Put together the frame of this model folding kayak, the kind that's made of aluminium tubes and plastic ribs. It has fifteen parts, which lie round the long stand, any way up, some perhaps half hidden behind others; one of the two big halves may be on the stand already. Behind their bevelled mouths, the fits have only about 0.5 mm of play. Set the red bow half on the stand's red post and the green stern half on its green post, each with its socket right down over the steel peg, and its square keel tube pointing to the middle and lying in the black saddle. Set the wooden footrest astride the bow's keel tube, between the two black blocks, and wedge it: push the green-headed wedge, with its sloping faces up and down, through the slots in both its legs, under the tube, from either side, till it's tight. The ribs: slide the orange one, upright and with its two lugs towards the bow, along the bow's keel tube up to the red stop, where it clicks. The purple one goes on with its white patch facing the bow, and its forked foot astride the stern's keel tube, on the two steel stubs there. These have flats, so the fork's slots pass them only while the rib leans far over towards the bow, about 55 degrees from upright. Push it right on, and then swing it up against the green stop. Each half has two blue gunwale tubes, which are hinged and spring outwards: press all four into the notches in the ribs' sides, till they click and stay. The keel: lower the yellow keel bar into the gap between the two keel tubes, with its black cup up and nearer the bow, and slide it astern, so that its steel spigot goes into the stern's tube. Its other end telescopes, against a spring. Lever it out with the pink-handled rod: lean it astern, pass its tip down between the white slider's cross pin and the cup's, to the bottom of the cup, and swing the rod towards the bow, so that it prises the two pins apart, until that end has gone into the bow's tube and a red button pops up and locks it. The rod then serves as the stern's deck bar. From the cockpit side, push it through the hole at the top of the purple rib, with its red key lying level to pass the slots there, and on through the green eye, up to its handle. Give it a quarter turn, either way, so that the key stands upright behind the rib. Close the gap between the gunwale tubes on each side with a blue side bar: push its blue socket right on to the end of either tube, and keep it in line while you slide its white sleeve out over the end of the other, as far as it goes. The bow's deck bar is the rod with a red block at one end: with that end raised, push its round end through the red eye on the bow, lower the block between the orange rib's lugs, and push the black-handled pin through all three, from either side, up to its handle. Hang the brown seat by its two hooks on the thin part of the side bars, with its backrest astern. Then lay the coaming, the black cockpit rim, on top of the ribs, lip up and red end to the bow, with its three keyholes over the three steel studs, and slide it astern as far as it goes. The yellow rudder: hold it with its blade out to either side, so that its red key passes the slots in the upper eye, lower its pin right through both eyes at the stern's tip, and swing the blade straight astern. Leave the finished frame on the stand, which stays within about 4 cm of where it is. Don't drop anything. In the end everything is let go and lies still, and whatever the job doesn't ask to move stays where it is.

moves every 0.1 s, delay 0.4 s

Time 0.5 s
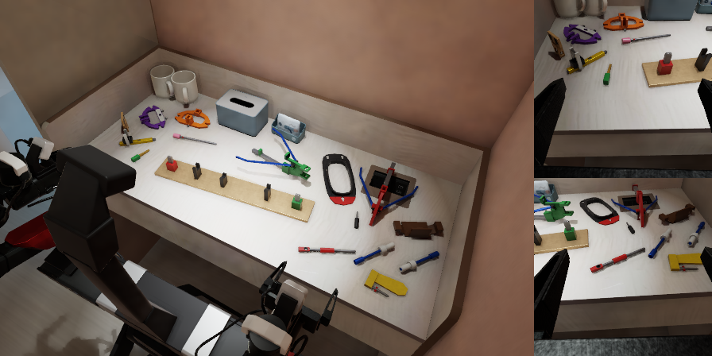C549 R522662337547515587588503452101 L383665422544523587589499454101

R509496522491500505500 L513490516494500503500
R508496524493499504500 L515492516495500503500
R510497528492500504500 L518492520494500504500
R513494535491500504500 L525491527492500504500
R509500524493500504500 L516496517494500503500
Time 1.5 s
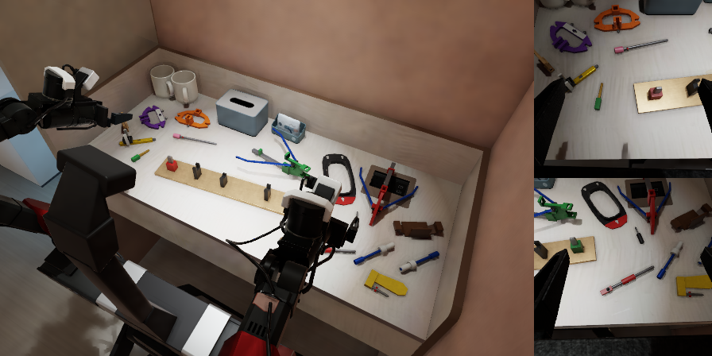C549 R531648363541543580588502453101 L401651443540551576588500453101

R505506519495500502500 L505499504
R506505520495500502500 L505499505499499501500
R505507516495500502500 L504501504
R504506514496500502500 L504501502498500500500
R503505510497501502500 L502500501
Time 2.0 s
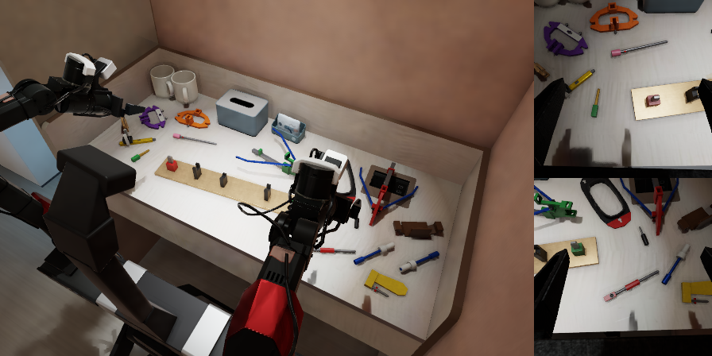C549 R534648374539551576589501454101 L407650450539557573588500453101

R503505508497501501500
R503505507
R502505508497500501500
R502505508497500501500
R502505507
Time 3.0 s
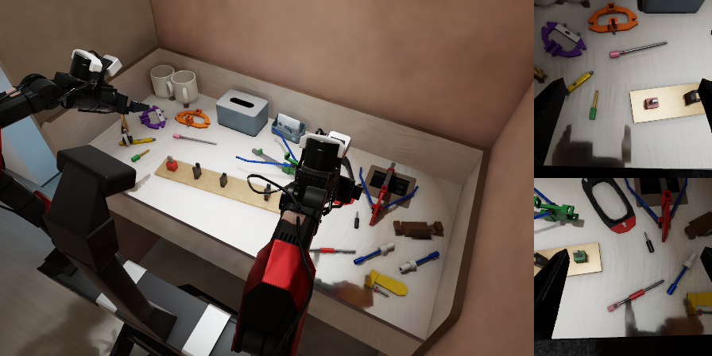C549 R536649384537557573589500455101 L409650452538559572588500453101

R501503500
R501502500
hold
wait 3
R495508511501502500460
R490517522502503499460
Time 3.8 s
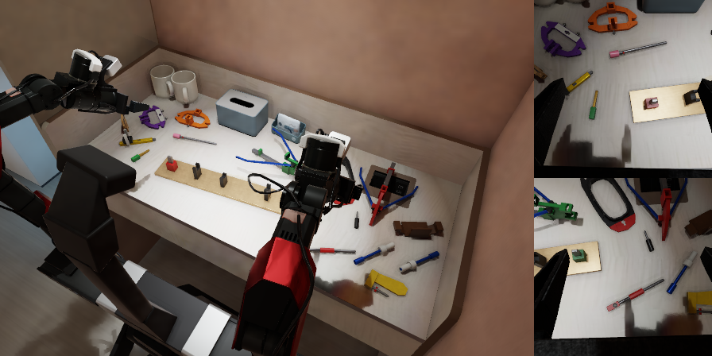C549 R537650385537558572589500454101 L409651452538559572588500453101

R487520524501500498460
R487522524500500498460
R486521527502501498462
R484522529502501498478
R484525529501501498493
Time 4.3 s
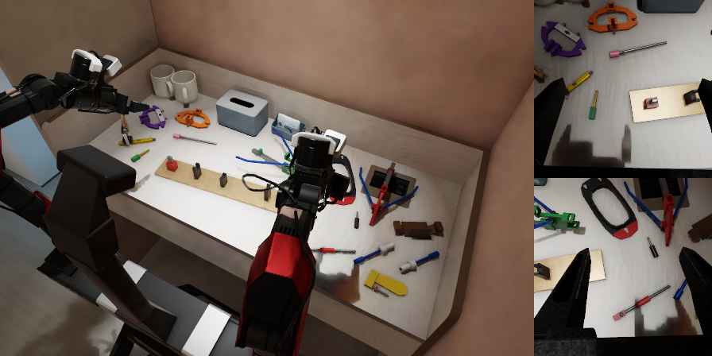C549 R534653390541555572587499451055 L409651452538559572588500453101

R484525530501501498500
R485525529501502498500
R485525529501502497500
R484525530502501497500
R484525529501501498500
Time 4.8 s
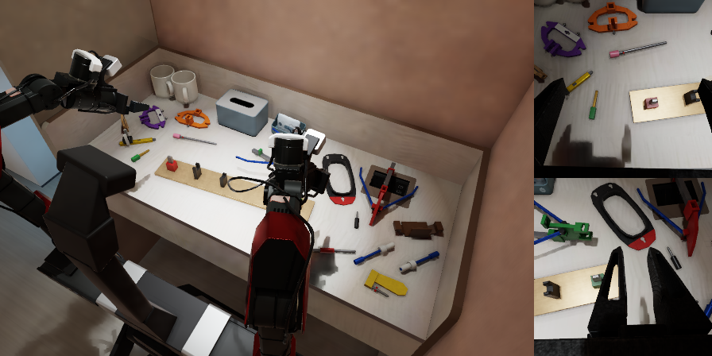C549 R528662403546550573585499447017 L409651452538559572588500453101

R484525529501502498500
R484524531502502497500
R484522531503501498500
R484523531502501498500
R485524531502502497500
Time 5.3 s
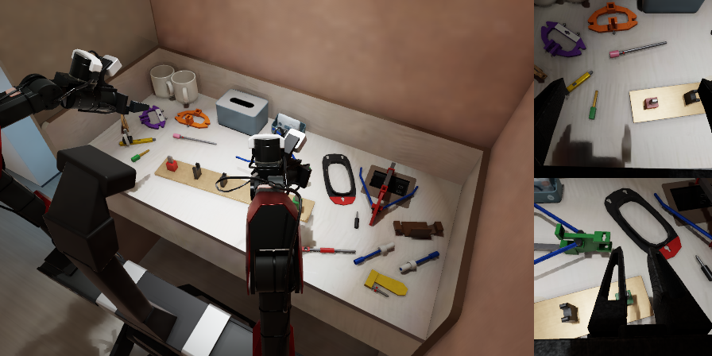C549 R522671415552545573582497443017 L409651452538559572588500453101

R484524530502502497500
R485526530501502498500
R487524528501501498500
R490521525502501498500
R493516517
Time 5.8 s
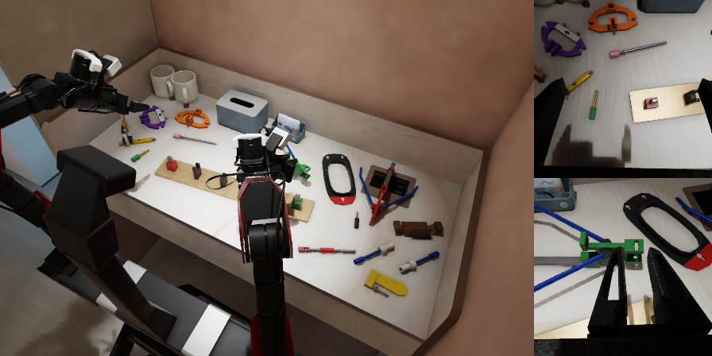C549 R515681430557538572579496439017 L409651452538559572588500453101

R495513514
R497510513501501499500
R498508512
R498509510
R498507508
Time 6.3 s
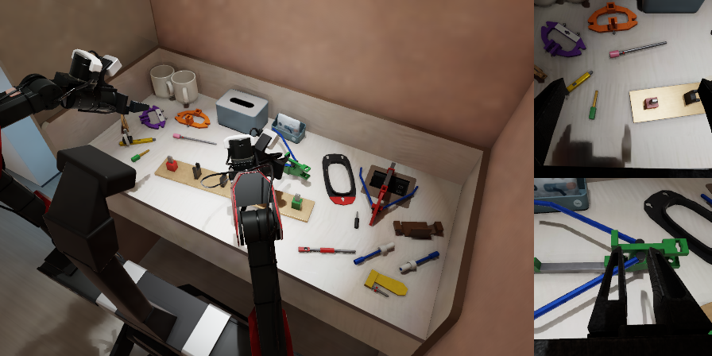C549 R511689440560536572578496437017 L409651452538559572588500453101

R499504506
R501503505
R503503505
R504504505
R504503504
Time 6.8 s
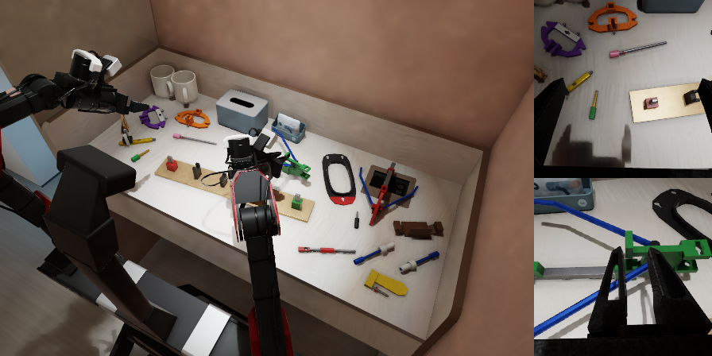C549 R510693444561535571577496436017 L409651452538559572588500453101

R503502503
R501500502
hold
hold
hold
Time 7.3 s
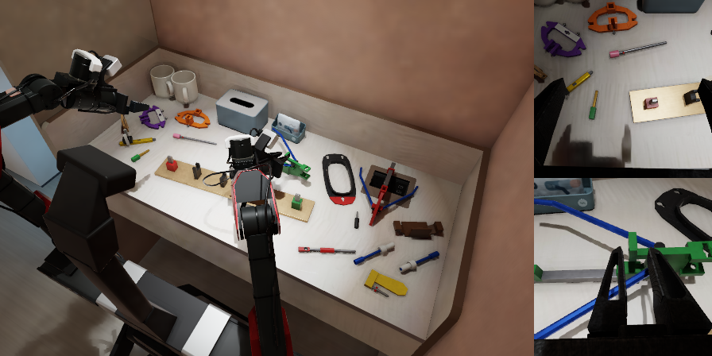C549 R511694446561534571577496436017 L409651452538559572588500453101

R505503505
R507506508500500499500
R508509508
R504507504
R503505504
R504503505
R505504505
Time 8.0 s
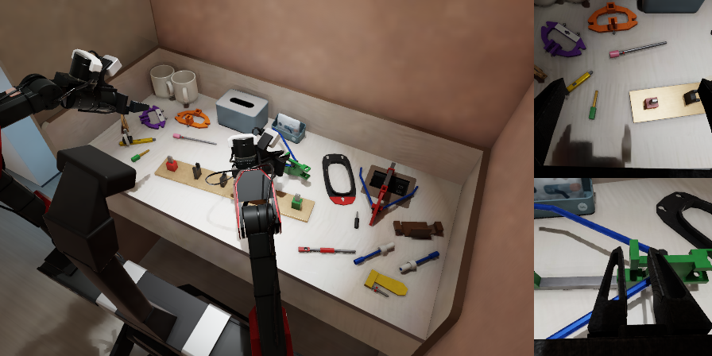C549 R513695449561534572577495436017 L409651452538559572588500453101

R505505505
R503503504
R502503503
R503502503
R502502502
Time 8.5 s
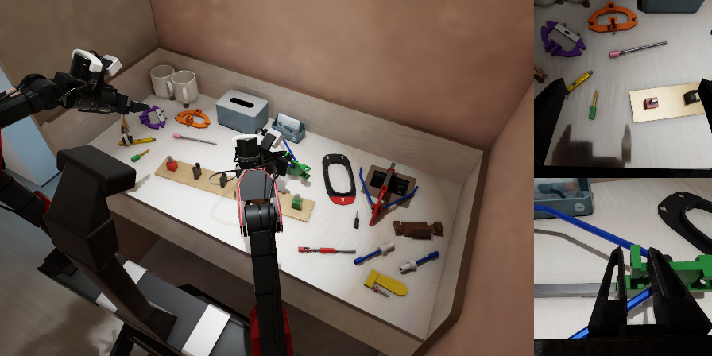C549 R515697451561534572577495436017 L409651452538559572588500453101

hold
hold
hold
hold
R500500500500500500483
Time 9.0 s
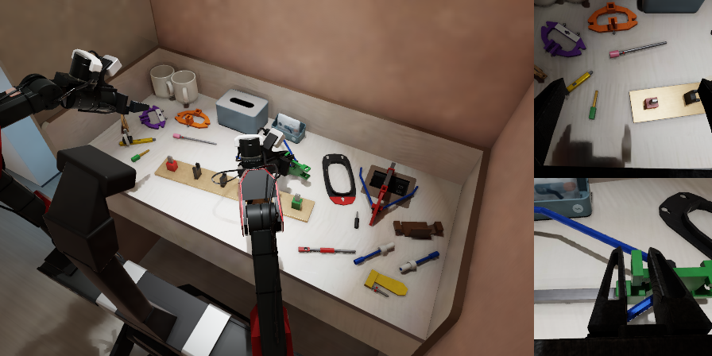C549 R516698452561534571577495436017 L409651452538559572588500453101

R500500500500500500483
R500500500500500499494
R500500500500500499493
R500500500500500500493
R500490498
R500481497
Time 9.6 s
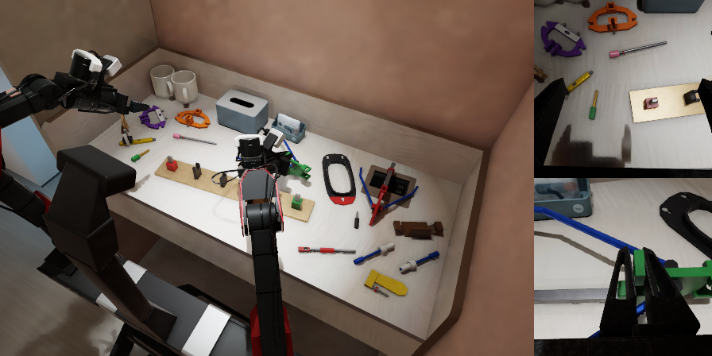C549 R516698452561534572577495437007 L409651452538559572588500453101

R501475488500497500493
R503468481502495501493
R506465473504494501493
R508468468504493501493
R507472470504493501493
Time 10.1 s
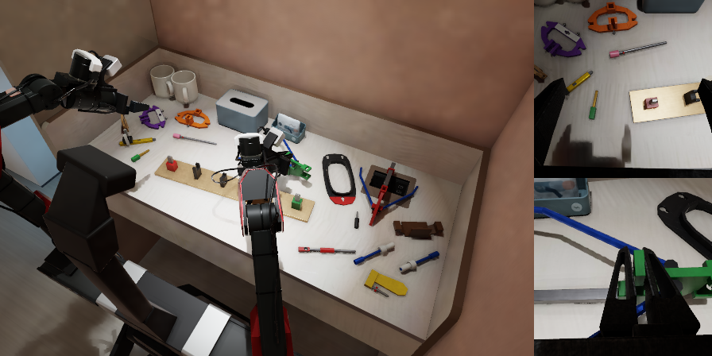C549 R516696450560535572578493438007 L409651452538559572588500453101

R507473469504493501493
R507475466504493502493
R507475466504493502493
R507476468503494501493
R507478472503495501493
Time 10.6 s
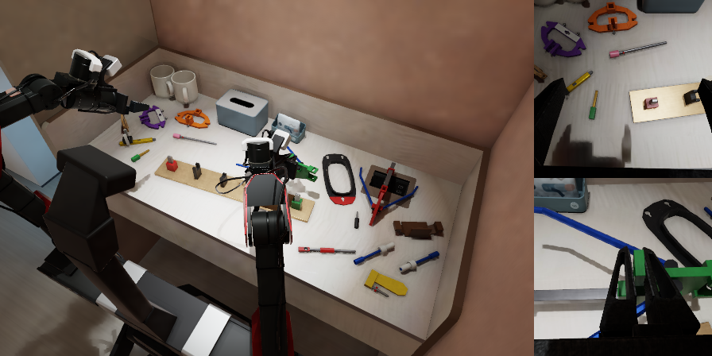C549 R518687437549536580586495449007 L409651452538559572588500453101

R506481476504495501493
R505483481504496500493
R503488488503498500493
R502490491
R502493491502498500493
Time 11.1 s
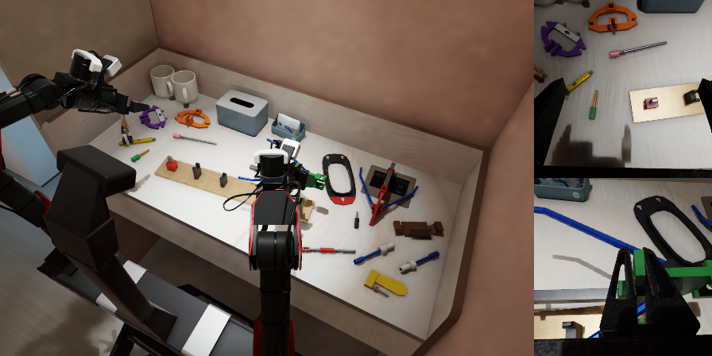C549 R521681423538536585592498460007 L409651452538559572588500453101

R502494490502498500493
R503493491502498501493
R502493493
R503496496
R501500498
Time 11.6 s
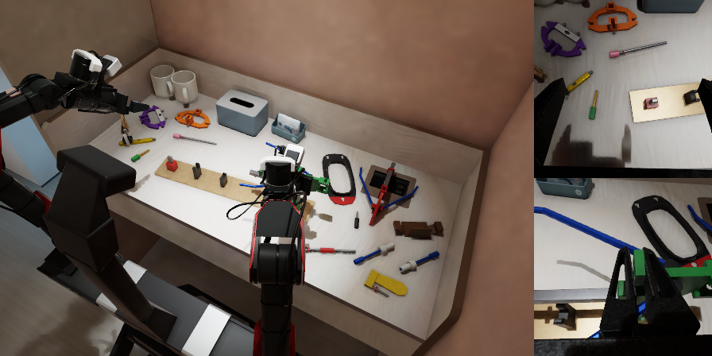C549 R522679418535536587593499463007 L409651452538559572588500453101

R500501499
hold
hold
R500497501
R501496501
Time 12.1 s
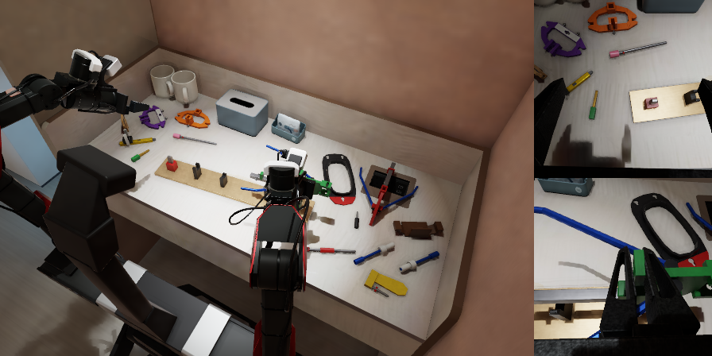C549 R522680416533535587594500465007 L409651452538559572588500453101

R500498500
hold
hold
hold
R499501501
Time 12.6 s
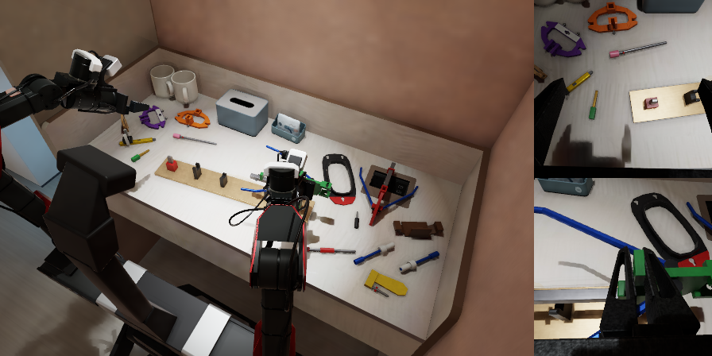C549 R522680416533535588594500465007 L409651452538559572588500453101

R498504501
R496507502
R497507501
R497505501
R499502501
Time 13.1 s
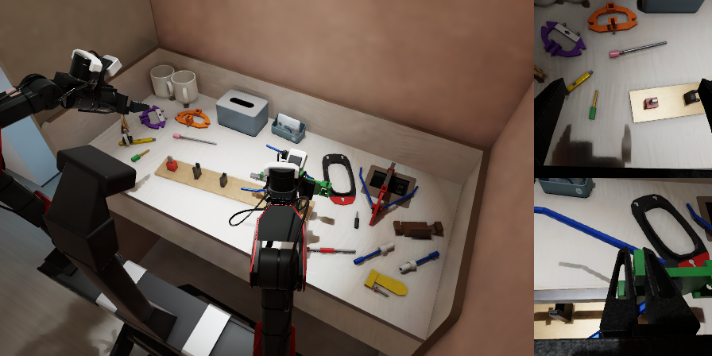C549 R522680416533534588594500465007 L409651452538559572588500453101

R499502501
hold
hold
hold
hold
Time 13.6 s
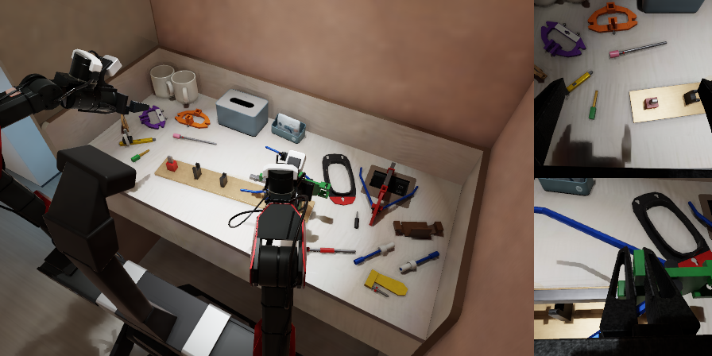C549 R522681416533534588594500465007 L409651452538559572588500453101

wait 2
R499502500
R499503500501501500493
R499505500
R499506500
R500506500
R499506500
R499506500
R499506500
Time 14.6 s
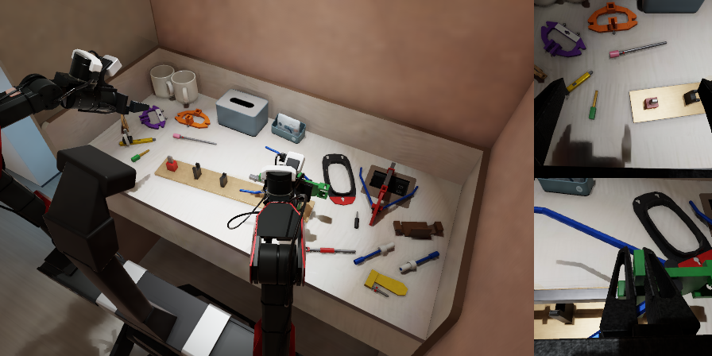C549 R521682417534533588593500464007 L409651452538559572588500453101

R499509500
R499511500
R500512500
R500500500500500500493
R500500500
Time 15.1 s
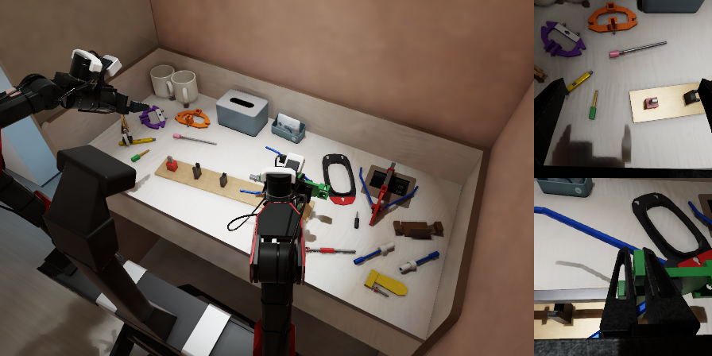C549 R521682416535532588593501463007 L409651452538559572588500453101

hold
R500503499
R501502498498499500493
R502501498497498500493
R501504499497498501493
R501504499
R500505500
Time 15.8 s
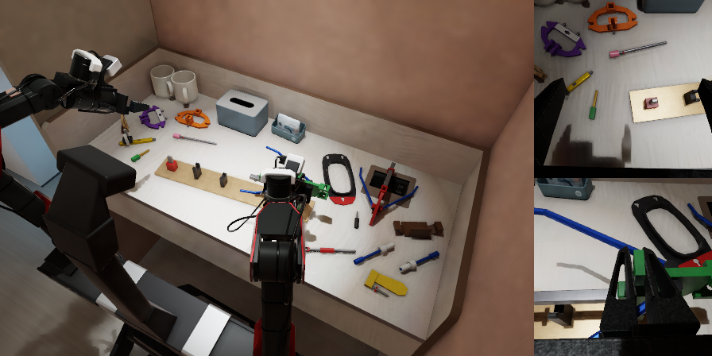C549 R522682417535530589593501463007 L409651452538559572588500453101

R500506500
R500506500
R500506500
R500507500
R500508499
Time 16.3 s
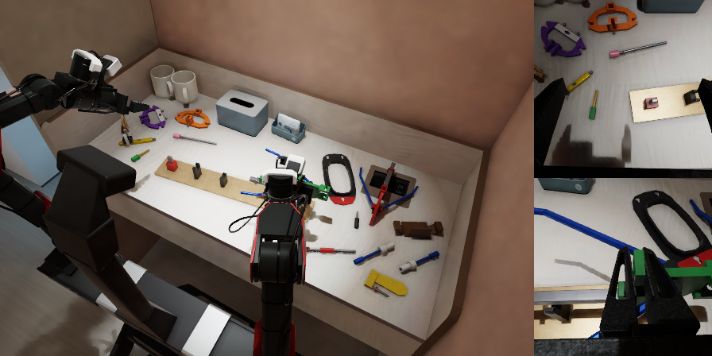C549 R522684416533532589594500465007 L409651452538559572588500453101

R501509499
R501509500
R500510500
R500512500
R501513500
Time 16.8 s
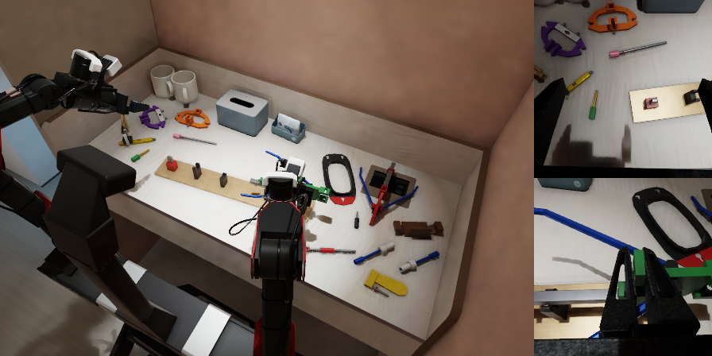C549 R522686416533532589594501465007 L409651452538559572588500453101

R500514500
R500500500500500500493
R500500500
hold
R500502500
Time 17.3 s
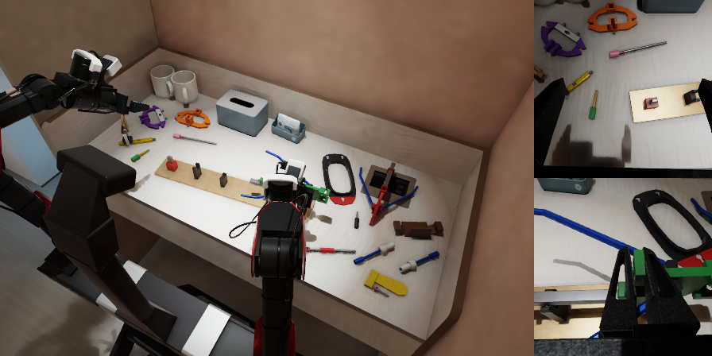C549 R522686416533530589594501465007 L409651452538559572588500453101

R499503500498500499493
R499504500496499498493
R499505500497499499493
R500506499
R500507499
R500505500
R500504500
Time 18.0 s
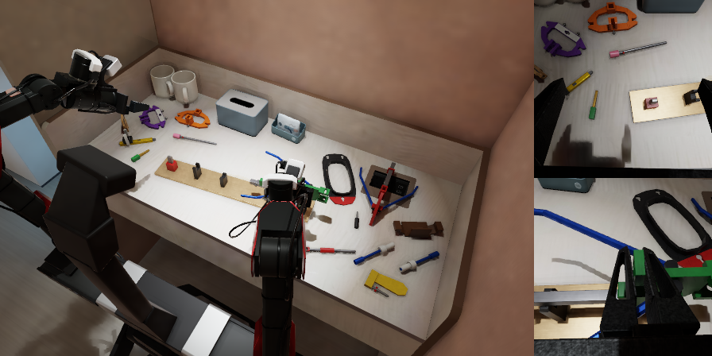C549 R522686416533531589594500465007 L409651452538559572588500453101

R500504500
R500505500
R500505500
R500505499
R500505499
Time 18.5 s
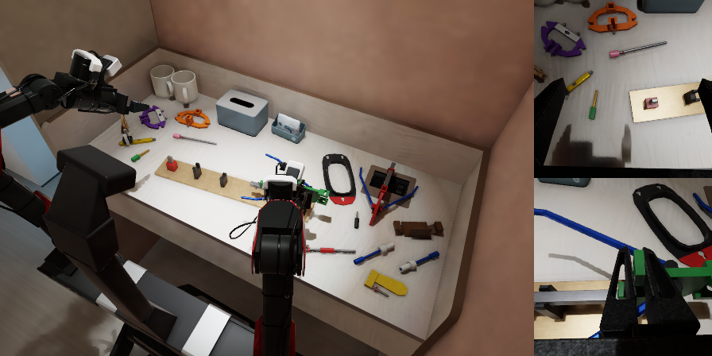C549 R522688416533532589594500465007 L409651452538559572588500453101

R500505500
R500504500
R500504500
R500504500
R500504500
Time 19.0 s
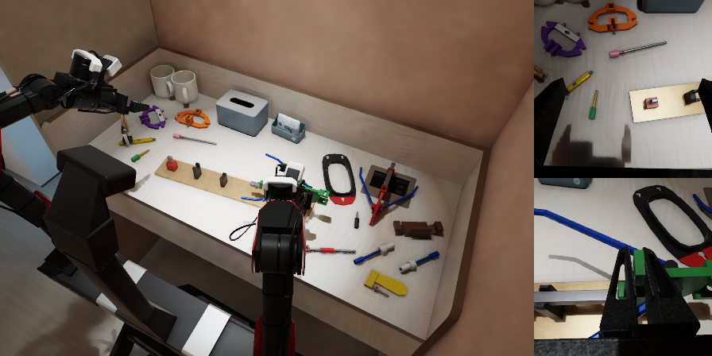C549 R522689416533531589594500465007 L409651452538559572588500453101

R500504500
R500504500499500500514 L506501500494503497500
R500504500499500500512 L512503499489506494500
R496499492499500500509 L514503501486506492500
R493492483 L515504501484506492500
R493485476500500500500 L516503501484507492500
R495478475502500500500 L516504501484507492500
R509473484504501500500 L516504501484507492500
R521475492505501500500 L516503501484507491500
R534486500503503499500 L514503501486506492500
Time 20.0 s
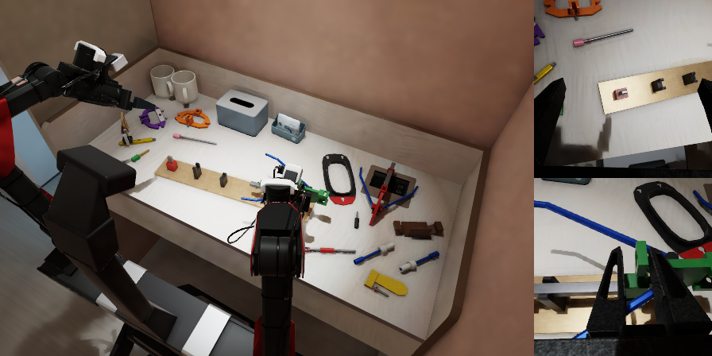C549 R520688412533533589594499465018 L417652450555567550579476444101

R539494505502503499500 L512503501488505494500
R538500508 L511503501489504495500
R539503506500503500500 L510503501490504495500
R540504504500504500500 L510503501490504495500
R541504503500504500500 L511503500489505494500
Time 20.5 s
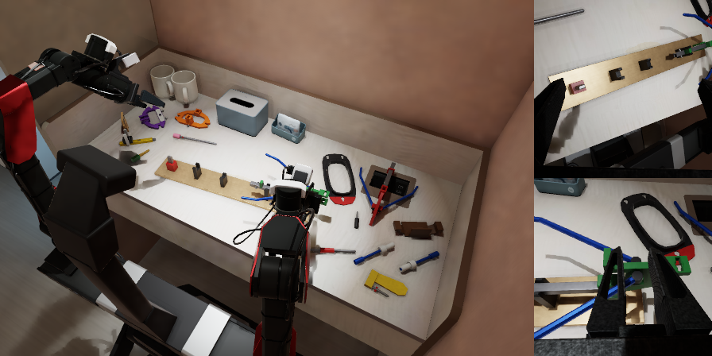C549 R529681409534529590594500465018 L425653449570567524566450444101

R541504501500503499500 L511503500489505494500
R542504499 L510503501489505495500
R542504498500503499500 L511502501489505495500
R542505496500504499500 L511503501489505494500
R541506494501503500500 L511503500489505494500
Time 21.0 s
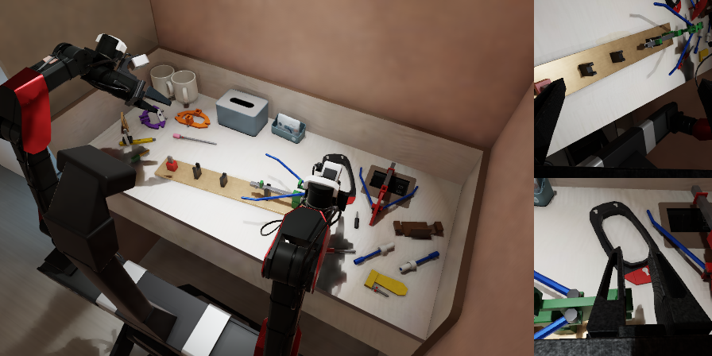C549 R547683412537529588592500462018 L431654449579562505555434449101

R540506493 L511503500489505495500
R537511494500503499500 L512503500489506494500
R531514496499503500500 L513504499489506494500
R525517498 L512504499490505495500
R516510499 L507502499494503498500
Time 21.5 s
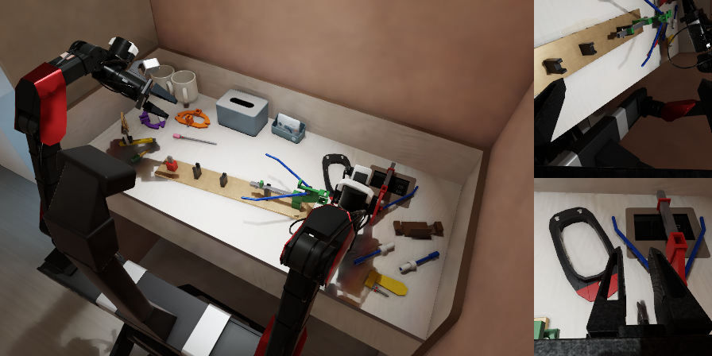C549 R565686411539529588591499459018 L437654448584552486543420458101

R511509501 L506502499495503498500
R507508504499500500500 L507501499495503497500
R508509503 L507502500495503497500
R507508503 L506502500495503498500
R506507502 L505502500496503498500
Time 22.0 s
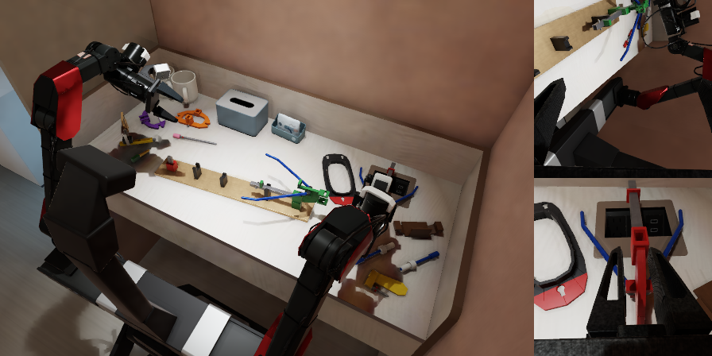C549 R575692410541530586590499457018 L441655447587543474534412467101

R505504501 L504502500497502498500
R504503502 L503501499497501498500
R504502504 L504501498497502498500
R504503505 L504501499497502499500
R503501503 L503502500
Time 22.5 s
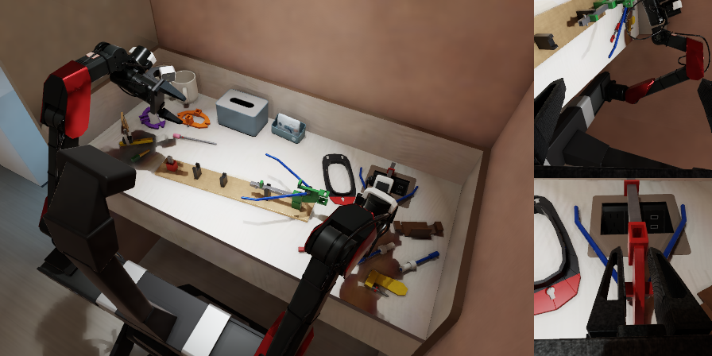C549 R577696412541532586591499458018 L443656447587537467528408473101

R501499501 L502501500
R501497501
R501496500
R501497500
R501497500
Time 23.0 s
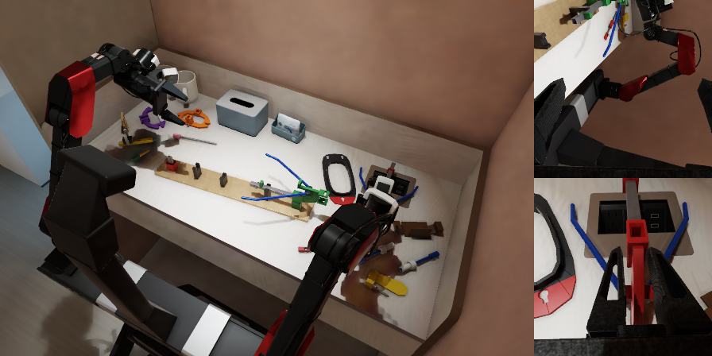C549 R578699413541532586591499458018 L444656447587533464526406476101

R500497500
R500497500
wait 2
R503503505500500501521
R505506509501501501521
R505508509501501501511
R503512508
R503509507
R503507506
R503506506
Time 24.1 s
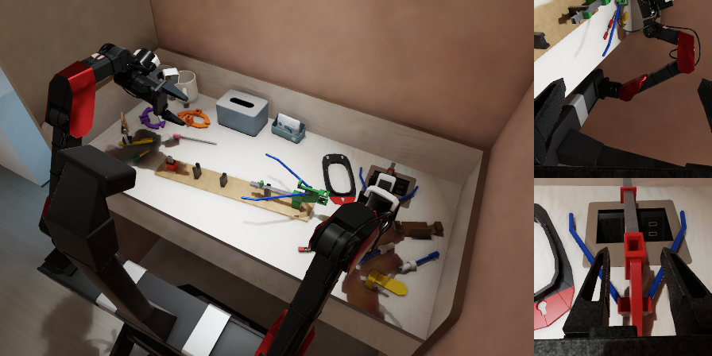C549 R579699416541530586590500457038 L445656447587533464526406476101

R502505504
R502504503
R502504503
R501503503
R500503501
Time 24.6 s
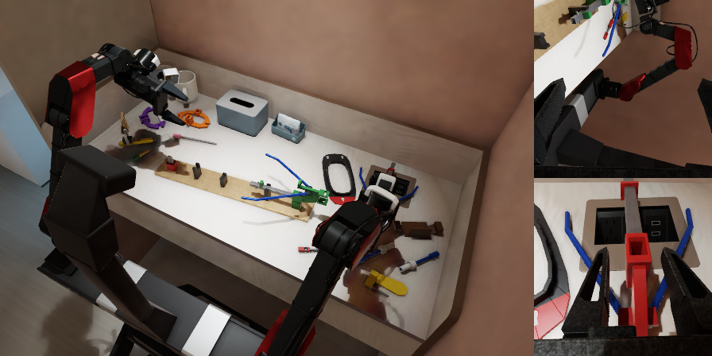C549 R581701419541530586590500457038 L445656447587533464526406476101

R500502500
hold
hold
R500502500
hold
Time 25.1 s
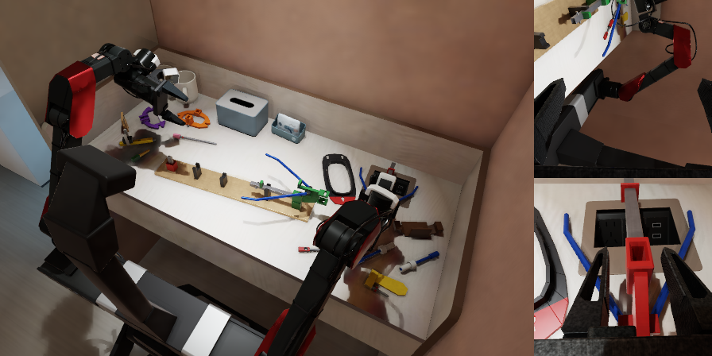C549 R581701420542530586590500457038 L445656447587533464526406476101

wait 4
R500500500499500500461 L500500500499500500460
R500500500499500500461 L500500500499500500460
R500499500500500500476 L500501500500500500460
R500499500500500500485 L500501500500500500465
R500499500500500500484 L500500500500500500477
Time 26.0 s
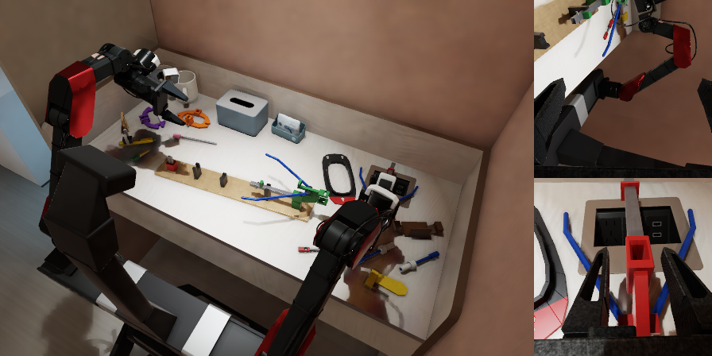C549 R581702420541531586590500457024 L445656447587533464526406476087

R500500500500500500484 L500500500500500500491
hold
hold
hold
R499489501 L512504495
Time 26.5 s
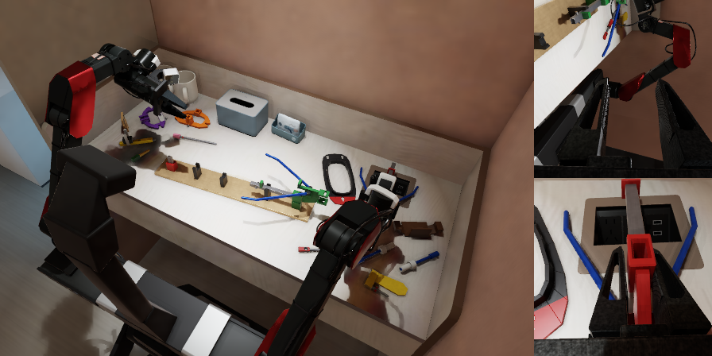C549 R581702420541531586590500456016 L445656447587533464525406476033

R498478502501500500490 L523509489
R491469508504501501490 L525510484
R485462514508502502490 L521508486
R486468513507500501490 L513505493
R484472514507500502490 L506503496
R481473516508502504490 L504502498
R475470520510502504490 L504502498
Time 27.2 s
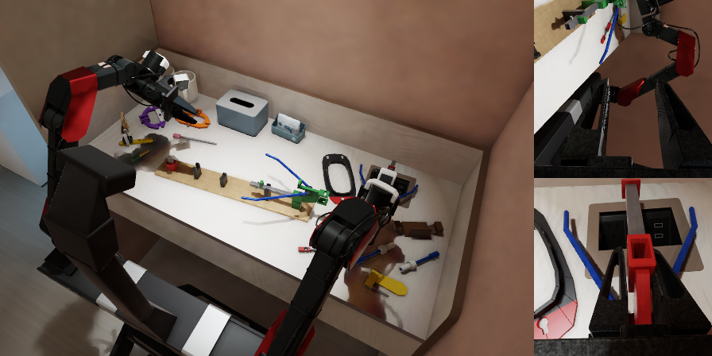C549 R579696422542531585589505454016 L454659443587532463525406477033

R471468520511501504490 L502501498
R472469518511501505490
R472469518511501505490
R481477512508501502490
R480477510508500503490
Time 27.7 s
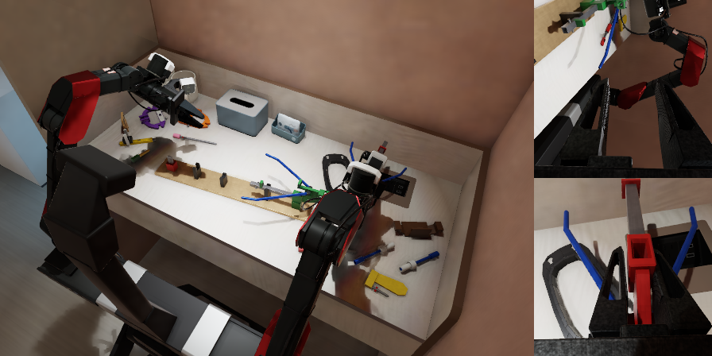C549 R570687428543526587586516452016 L456660442587532463525406476033

R477475510510501506490
R470469513512501506490
R478476509508500503490
R479477507509500504490
R477475507511501507490
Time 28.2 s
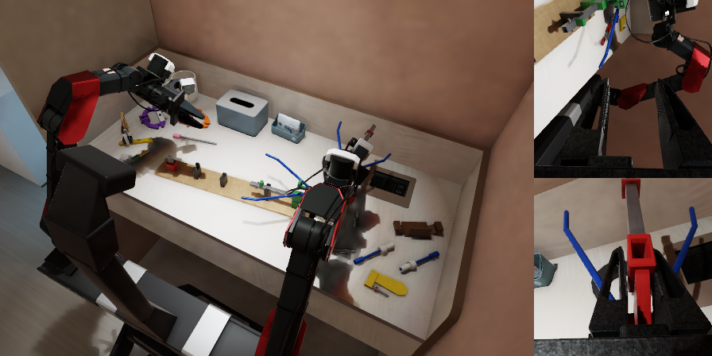C549 R558677435544518588582533453016 L456660442587533463525406476033

R469471510512500507490
R465470510513500507490
R466473509513500508490
R469477508511499508490
R468481508511499509490
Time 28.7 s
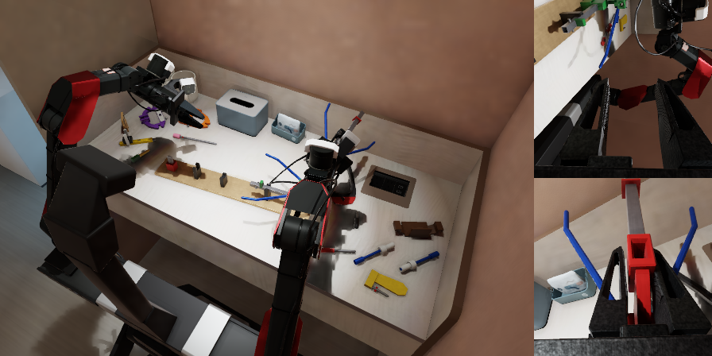C549 R548670439544512589576547456016 L456660442587533463525406476033

R465483508512500510490
R469486508510499508490
R468487507509498508490
R467487505511499511490
R470487504510499509490
